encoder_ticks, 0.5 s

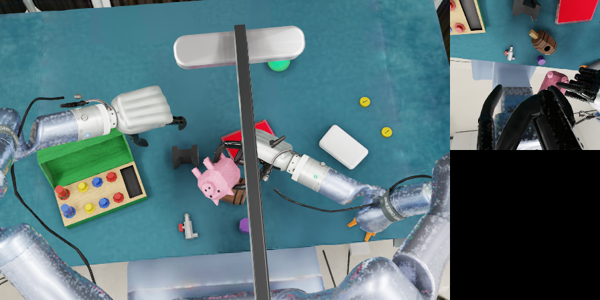R joints 44 -79 7 -96 -99 58 32, 310 -10 211, -40 86 -31, 79 50 36, 60, tips -13 85 130, -24 135 147, -24 78 85, -39 80 71, -56 81 63. L joints -76 -46 13 -83 121 64 -36, 383 119 273, -41 -29 -87, 29 -94 18, 68, tips 37 81 133, 53 141 142, 40 78 77, 54 79 64, 69 81 54. Camera -60 29 1331, 35 -3 -94, -9 -100 0
2545,1149,2132,959,921,2711,2416,60,-13,85,130,-24,135,147,-24,78,85,-39,80,71,-56,81,63,1188,1523,2195,1108,3424,2779,1634,68,37,81,133,53,141,142,40,78,77,54,79,64,69,81,54

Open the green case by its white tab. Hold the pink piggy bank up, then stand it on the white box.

2596,1011,2149,1151,876,2787,2591,14,-13,85,131,-24,134,147,-24,78,85,-39,80,71,-56,81,63,1206,1452,2180,1140,3405,2840,1562,77,37,81,132,53,141,142,40,78,77,54,79,64,69,81,54
